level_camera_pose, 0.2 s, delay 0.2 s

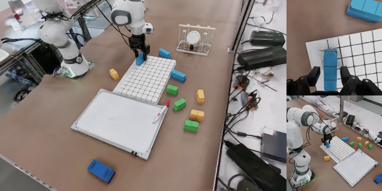R -85 656 900, -2 100 0, 83 2 -56, 47. Camera 722, -8 76 65, 99 11 0
R479664475498600500583502444047

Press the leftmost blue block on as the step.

R479664475498600500583502444007
